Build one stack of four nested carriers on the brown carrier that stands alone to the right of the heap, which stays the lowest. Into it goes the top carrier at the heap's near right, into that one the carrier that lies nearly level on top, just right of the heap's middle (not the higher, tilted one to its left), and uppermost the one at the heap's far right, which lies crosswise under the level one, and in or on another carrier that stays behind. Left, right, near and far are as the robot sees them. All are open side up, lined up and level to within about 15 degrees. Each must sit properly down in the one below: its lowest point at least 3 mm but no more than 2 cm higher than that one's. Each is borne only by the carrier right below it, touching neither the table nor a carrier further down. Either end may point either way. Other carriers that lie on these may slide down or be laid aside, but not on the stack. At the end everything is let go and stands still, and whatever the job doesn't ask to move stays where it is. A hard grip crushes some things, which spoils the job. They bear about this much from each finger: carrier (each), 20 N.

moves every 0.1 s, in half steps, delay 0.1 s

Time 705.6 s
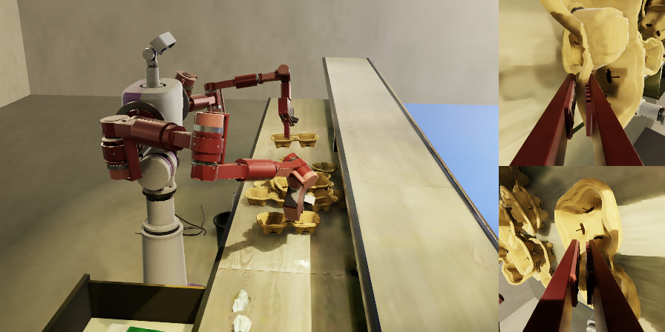C520 R545692658517579559474562426004e475608546 L546686844502579439475441423006e457640886

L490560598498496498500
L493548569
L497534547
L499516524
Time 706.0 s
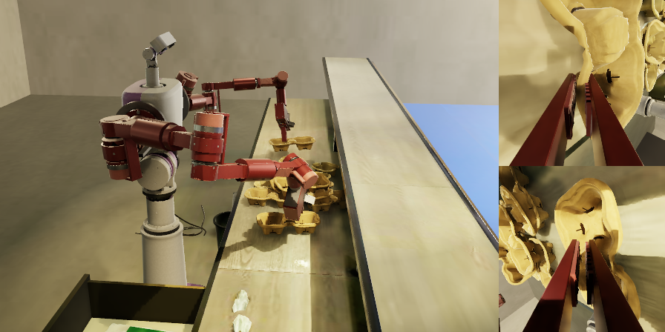C520 R545692658517579559474562426004e475608546 L545696862506578437476440423006e454641887

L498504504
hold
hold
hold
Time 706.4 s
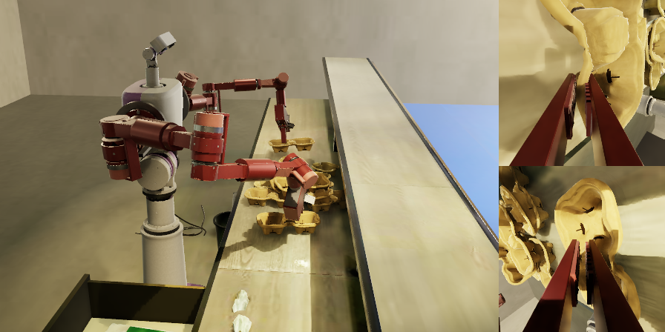C520 R545692658517579559474562426004e476608547 L545698864505578438476440423006e454641887

hold
R502484522490492501540 L500516500
R504466542482482500540 L502532500
R511448585475470497540 L500536500
R512442613468460497540 L500536500
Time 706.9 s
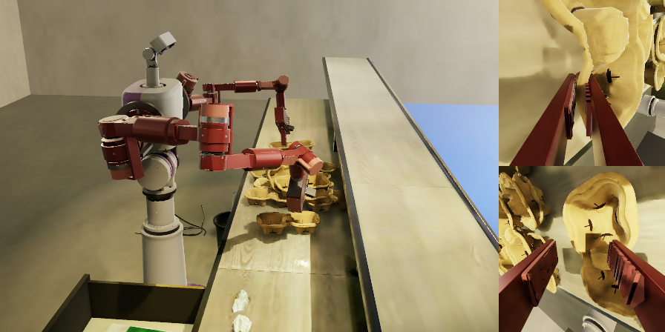C520 R546688664511584553481554418052e482604556 L545702864505578438476440424006e454642887

R514456631469458495532 L500528500
R515476643475460495513 L500520498
R517494643479464494500 L500508500
R512508650481466494500
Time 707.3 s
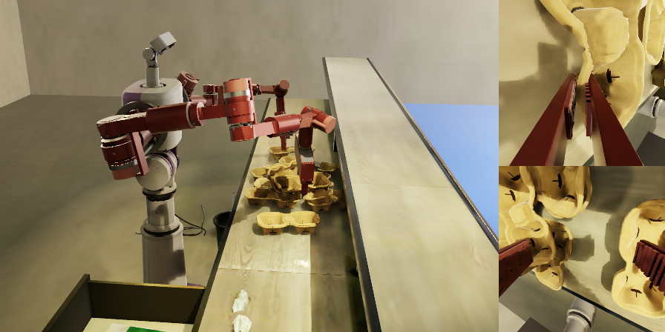C520 R550680692501593536509536407091e497597591 L545707864505578438476440424006e455643886

R508516646485468496500
R511516640487470495500
R507512606490480497500
R502510576492486499500
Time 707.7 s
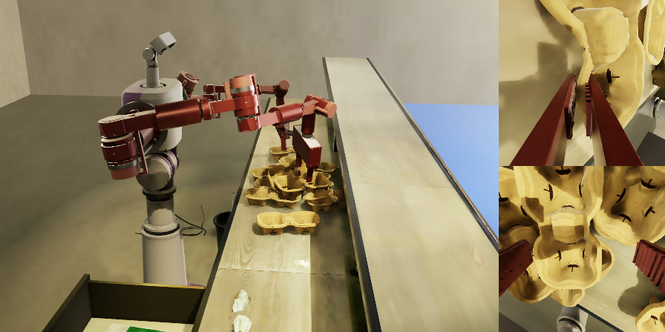C520 R554682721498597525531525408091e500602627 L545707864505578438476440424006e455643886

R500506536496492498500
R501500508e501510506
Re504508496
hold
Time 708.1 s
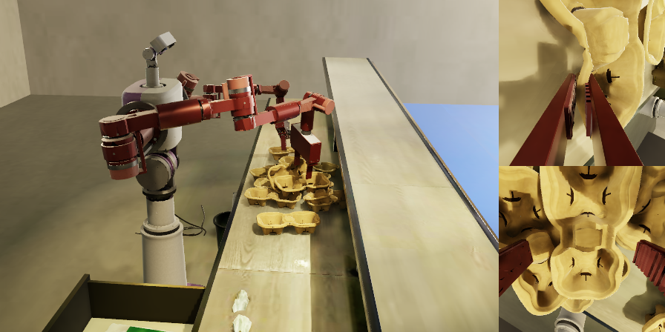C520 R554683728498597522536521409091e497606641 L545707864505578438476440424006e455643886

hold
hold
hold
hold
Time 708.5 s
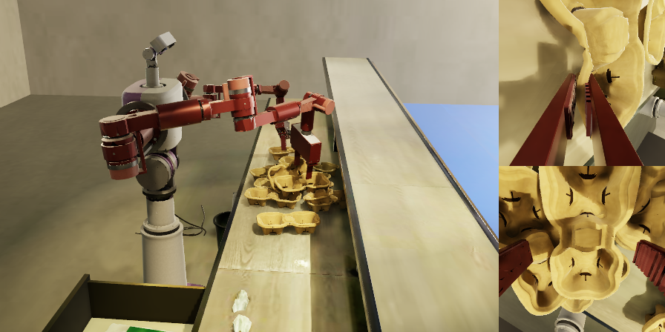C520 R554683727498597522536522409091e497606640 L545707864505578438476440424006e455643886

R502512498 L500500500500498500514
R504526496498502498500 L500500500500498500510
R502538502
R499544508
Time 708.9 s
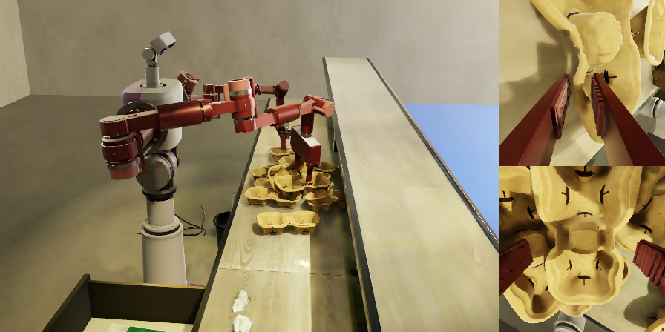C520 R554687727499598522536521409091e498607640 L545707864506578437476440423017e455643886

R499528506
R498508502e502514498
R500500500
hold
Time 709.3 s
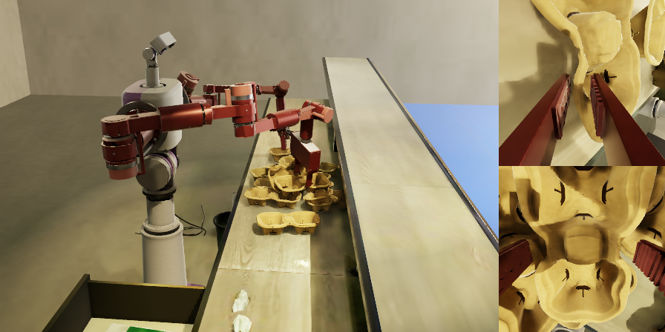C520 R554691728499598522536520409091e498611641 L545707864506578437476440423017e455643886

hold
hold
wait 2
R502498496
R501498494
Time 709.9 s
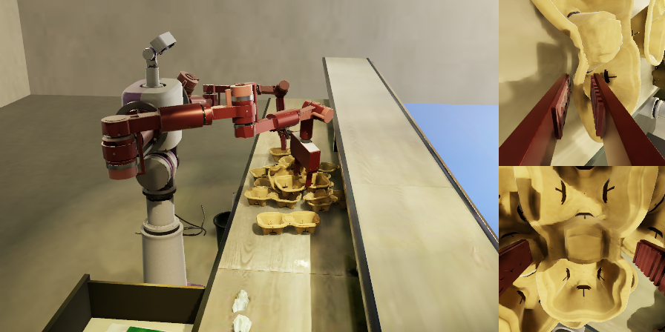C520 R554691728499598522536521409091e498611641 L545707864506578437476440423017e455643886

R502510498
R500520504e504520496
R499520506e504522496
R500516504
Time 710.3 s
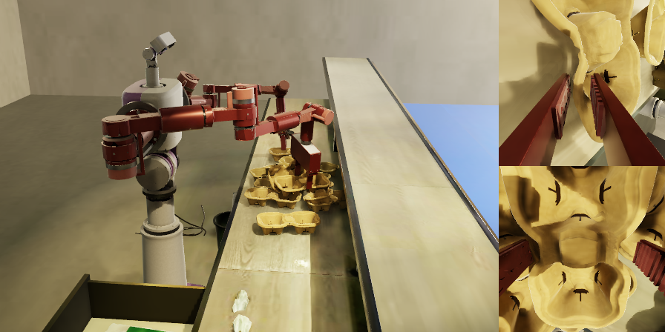C520 R555694728499598521536520409091e498613641 L545707864506578437476440423017e455643886

R498510502
hold
hold
hold
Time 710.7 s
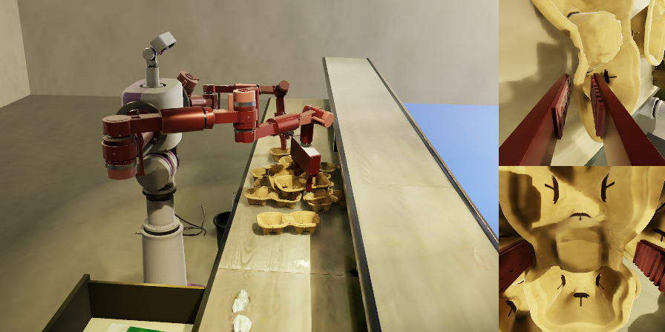C520 R554695728499598521535521409091e498615641 L545707864506578437476440423017e455643886

hold
R498500502502500500495
R498500504502500500495
R500500502500500500495
R500500502500500500495
R498500502500500500495 L499486508
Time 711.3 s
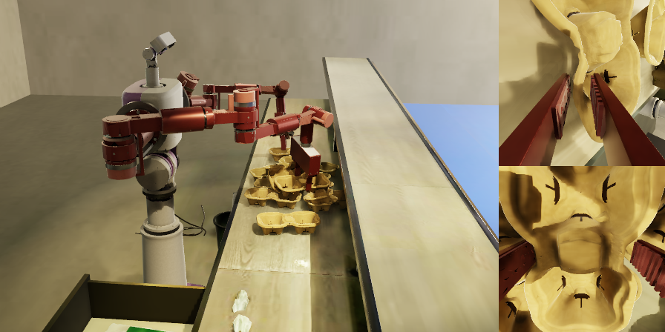C520 R555695728499598522535521409086e499615640 L545707864506578437476440423017e455643886

R498500502500500500495 L498470518
R500500500500500500495 L498446520502500502500
R500498500500500500495 L498428518506498501500
R498484496500500500495e505506487 L497418476521494504500
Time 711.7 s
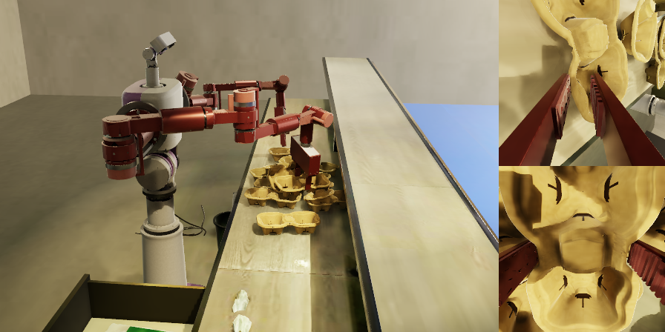C520 R554695729499598522535521409081e499615640 L544699867505579439478441422017e455641887

R497472490e508500479 L493412436531490509500
R487462471500504500508 L491406414535490508500
R478460448496508498500 L492402406537490510500
R467468417489512495500 L493412394537488510500
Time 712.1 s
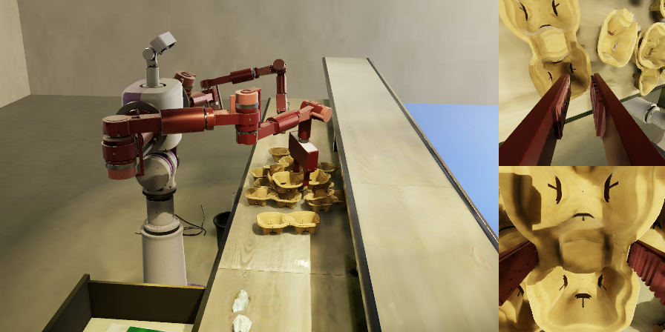C520 R552690725499598521534520408081e500613633 L542680853502591458490459409017e455637887

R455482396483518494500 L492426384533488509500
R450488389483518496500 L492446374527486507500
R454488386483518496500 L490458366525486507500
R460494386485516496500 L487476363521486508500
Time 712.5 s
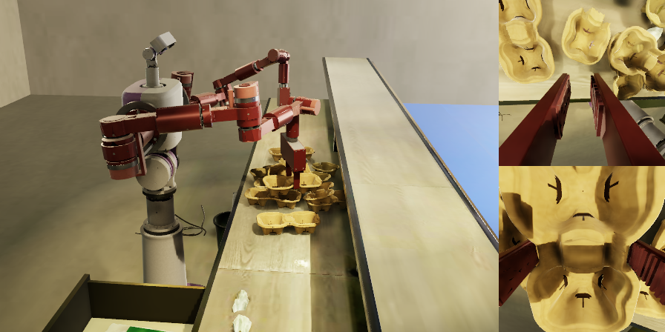C520 R542686703504599510521509403080e502605612 L540666828498598481504481402017e472635881

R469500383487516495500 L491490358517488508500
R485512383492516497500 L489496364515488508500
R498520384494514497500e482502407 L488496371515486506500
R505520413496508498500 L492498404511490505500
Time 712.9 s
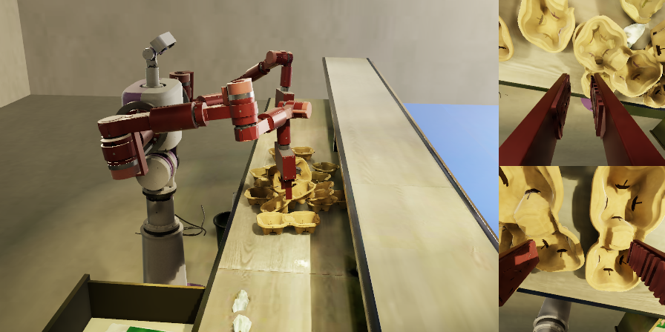C520 R536687678508600501510500400080e499600594 L537664799493600493517495402017e492632867

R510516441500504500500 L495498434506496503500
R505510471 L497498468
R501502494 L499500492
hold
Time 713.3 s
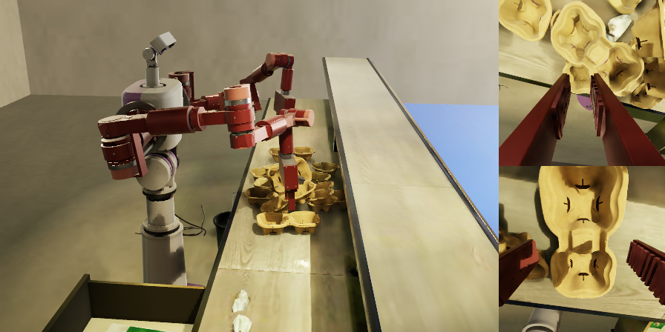C520 R538690667509600499506499400080e497601584 L536664787491600497520499402017e502630858

hold
hold
R498498520499494490514
R498496540498490482512
R498496573495482472500
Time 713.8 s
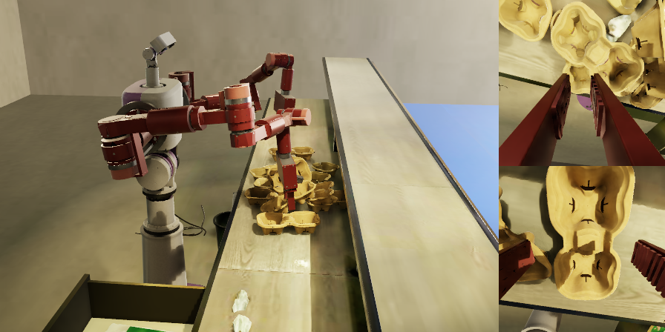C520 R537690670513599500509498400090e497600587 L536664787491600497520499402017e502630858

R496496597494476464500
R493500605497476468500
R491504606497478474500
R492506577498486484500
